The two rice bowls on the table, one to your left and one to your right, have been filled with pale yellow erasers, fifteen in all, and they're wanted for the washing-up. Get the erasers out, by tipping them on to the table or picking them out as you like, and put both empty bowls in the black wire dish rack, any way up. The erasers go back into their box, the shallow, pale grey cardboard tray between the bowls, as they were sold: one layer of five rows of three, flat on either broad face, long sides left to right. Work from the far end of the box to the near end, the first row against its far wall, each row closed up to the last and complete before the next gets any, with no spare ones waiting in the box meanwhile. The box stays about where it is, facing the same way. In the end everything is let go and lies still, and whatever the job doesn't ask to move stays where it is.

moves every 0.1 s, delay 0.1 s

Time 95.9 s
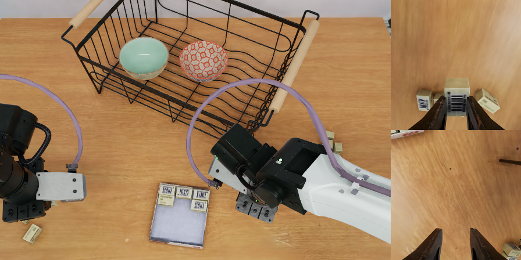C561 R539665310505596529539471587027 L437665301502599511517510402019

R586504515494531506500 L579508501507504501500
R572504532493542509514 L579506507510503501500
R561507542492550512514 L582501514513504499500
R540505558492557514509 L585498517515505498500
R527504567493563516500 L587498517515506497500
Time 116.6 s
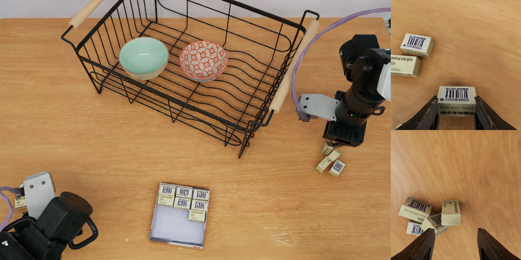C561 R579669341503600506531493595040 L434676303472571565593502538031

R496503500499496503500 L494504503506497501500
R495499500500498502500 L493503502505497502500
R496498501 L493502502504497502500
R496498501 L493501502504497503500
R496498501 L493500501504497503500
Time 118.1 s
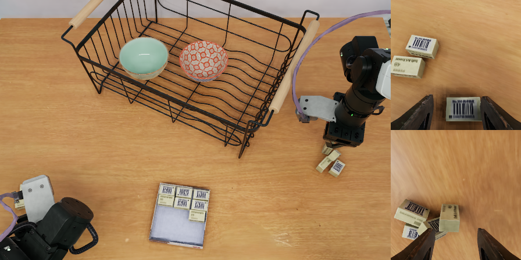C561 R579671342501600505529495596040 L433677303469567567592503539044

L503491501468556518500
L509501500461570521500
L518505499457580521496
L521502501456586518500
L522498503457588515500
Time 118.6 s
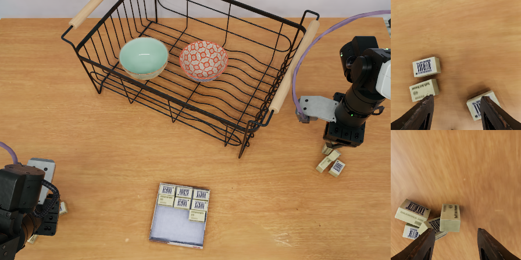C561 R579671341501600504529496596040 L429671305484584552596525489042

L520496503457589513500
L518499500465576508500
L515503495472561504500
L512503489482540499500
L511498488491524496500
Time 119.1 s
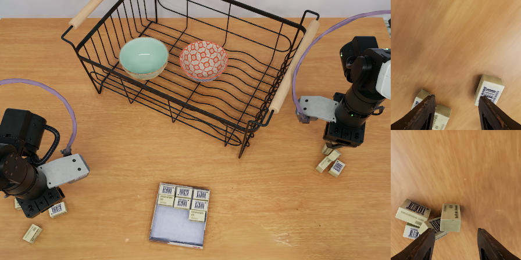C561 R579671341501600504529496596040 L431674308494599516554516417041

L510494493495513494500
L510493496497508494500
L510493497498505493500
L510493498498504493500
L509493499499503493500
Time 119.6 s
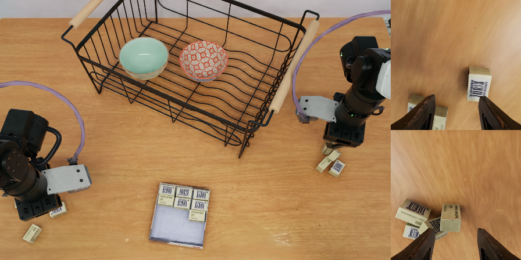C561 R579671341501600504529496596040 L431674306496599510541511410041

L507494500499502495500
L505496499500501496500
L503498499
hold
hold
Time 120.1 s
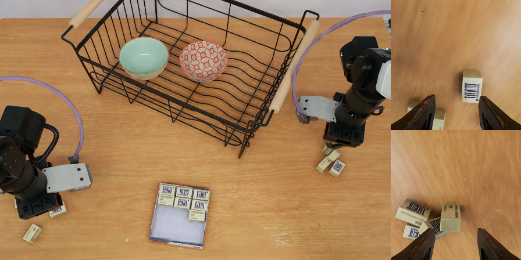C561 R579671341501600504529496596040 L433673306501600509539508408041

hold
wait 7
R500504499499505501495 L500506496498498501500
R499508498498511501495 L501510492496497501500
R499512497496510501500 L500515490493497502500
R498516496495508501500 L500520488490498502500
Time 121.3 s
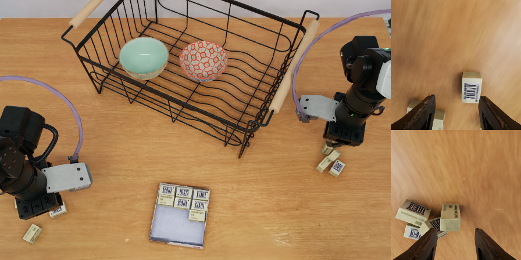C561 R579671341501600504532496595036 L433673305502600509541508409041

R499518496494505501500 L499520488489499502500
R499521495493504501500 L499518489491499502500
R499520495494503501500 L500512492494500502500
R499518496494502500500 L500508494496500502500
R498514496496502501500 L500506494497500502500
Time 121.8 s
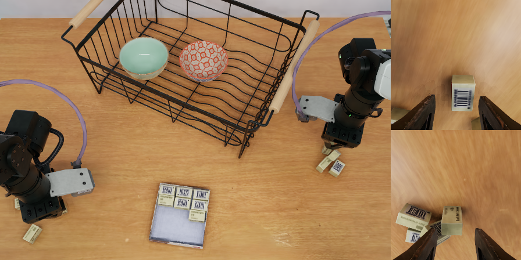C561 R579672341501600503535497593036 L433677303501600501542501409041

R499514497496502501500 L500506495497500502500
R499514496496502500500 L500506495497500502500
R499514497496502500500 L500506495497500501500
R499513497496502500477 L500505495497500501471
R500510497497501500477 L499503496498500501471
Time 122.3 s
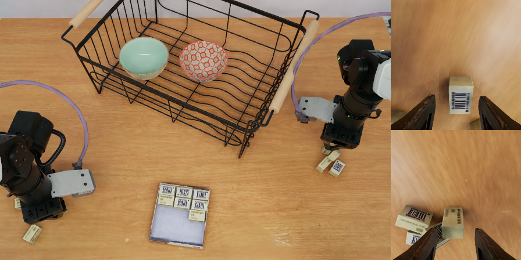C561 R579674341501600500536499593031 L433678302501600499542499409036

R500505499499501500485 L500501498499500501482
R500503499500500500494 L500500499500500500494
R500503499500500500494 L500500499500500500494
R500503499500500500494 L500500499500500500494
R499490498500500501504 L501486500500500500504
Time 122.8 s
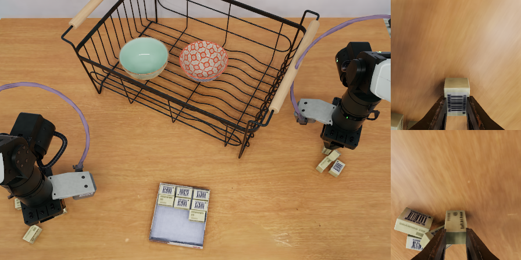C561 R579675340501600499537501593019 L433679302500600498542498409019

R499478497 L502473500
R488466479507500518500 L527462501506507500500
R476453461514500534500 L552454502512514499500
R465455444522499549500 L578464499516521499500
R459459444529499557500 L586478497517521498500
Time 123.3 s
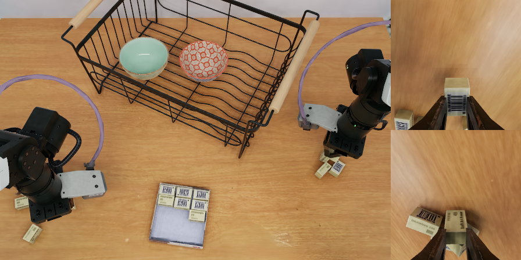C561 R577671331485599501540505592019 L443671301500600504530504405019

R460477465528497548500 L588489499517519499500
R465490483523494537500 L590492505520518498500
R475496503518493523500 L591493512521517496500
R484499510515494514500 L590492516523516494500
R491502511512496508500 L567498518519510493500
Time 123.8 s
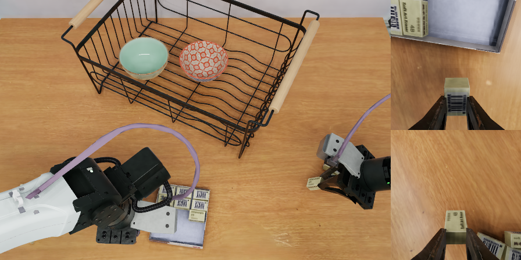C561 R568668315444580519540506591019 L476670295501598519494519402019

R495507509509497505500 L547503518515505493500
R496508507507498504500 L526500517510500494500
R497507507506498503500 L516495516508499495500
R497504506506498503500 L510493512505499496500
R497502506506498503500 L509492510504499496500
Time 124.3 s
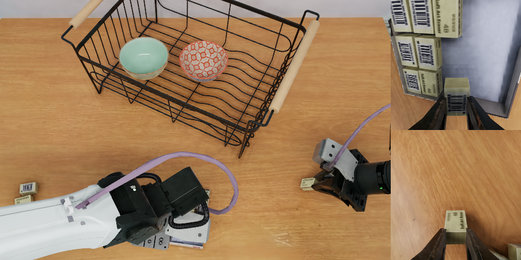C561 R567674317441578522539504592019 L489673298506595530487530406019

R497500505505498503500 L508493509504499497500
R497499504505498503500 L508493508504499497500
R496498502504498503500 L507493508503499497500
R496498502504498503500 L506494506502499497500
R496498502504498502500 L505495504
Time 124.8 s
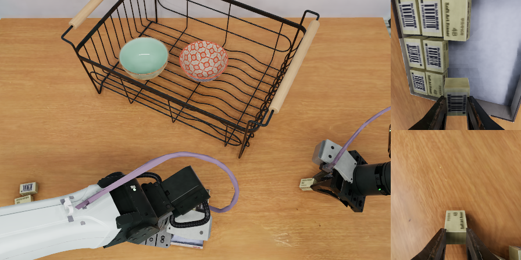C561 R567675317440577523539504592019 L490673299507594532488533406019

R497498502504498502500 L504496502
R497498502503498502515 L502498501
R497498502503498502515
R497497502503498502512
R497496501503498502500
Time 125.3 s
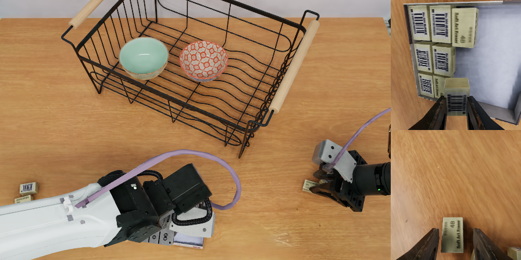C561 R567676318440576524539502592033 L491671300509594533489534407019

R497495501503498502500
R498496500
R501488499
R505480498500500500500
R505479499495501482500
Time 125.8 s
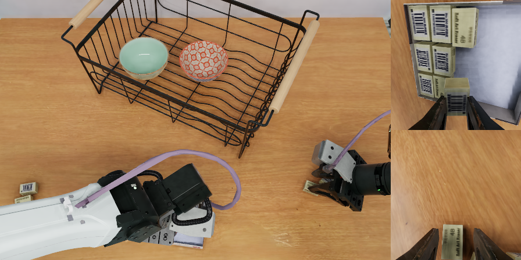C561 R566675317438575524537501593033 L491671300509594533489534407019

R505479504490502465500
R504487507486503450500
R507498506482507442500
R518511501483513450508
R526518499487515459508
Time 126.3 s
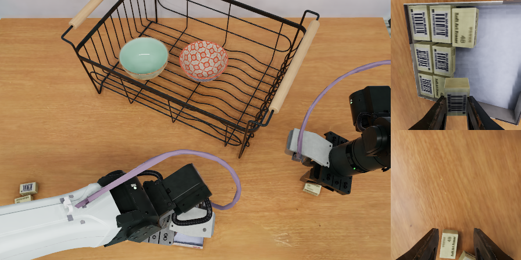C561 R560668320468594515528494596034 L491671300509594533489534407019

R530514497492514472505
R527504500497511481500
R519497503500507488500
R513495504501505491500
R511495504501504492500
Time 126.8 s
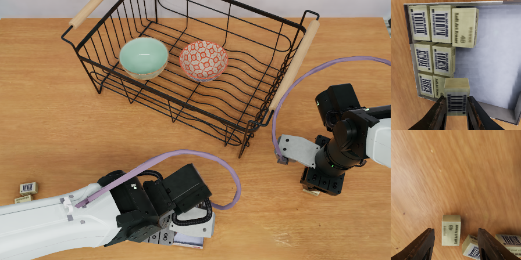C561 R564674319492599507535496594041 L491671300509594533489534407019

R510495504501503493500
R508495504501502494500
R505496503501501496500
R503498501500501497500
hold
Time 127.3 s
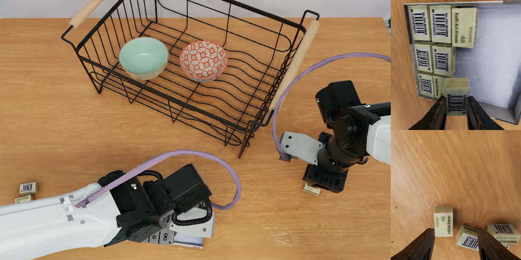C561 R566672320498600509537493592041 L491671300509594533489534407019

hold
hold
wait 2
R498505498498500501500 L499503499500500501500
R496510495497500500500 L498507499499500502500
R497515493494500500500 L497512498498500504500
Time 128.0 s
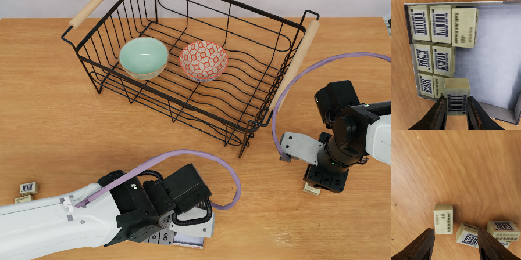C561 R567673320500600508538493592041 L491671300509594533489534407019

R498518491493500500500 L495516497497500505500
R500518492493500500500 L495517497497500506500
R500516492494500500500 L496514497498500505500
R500510494497500500500 L495510500498500503500
R500507496 L495506503
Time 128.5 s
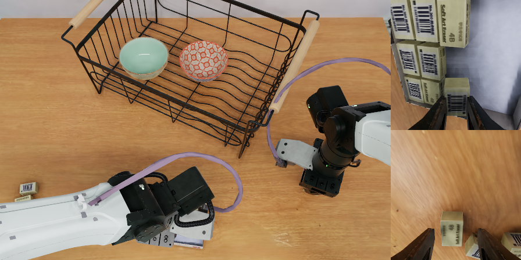C561 R567678318501600500537500593041 L490676299504595530487531406019

R500504497 L494504506
R500504497 L494504507
R500504497 L495504505
R500504497 L497504503
R500504497 L499504501
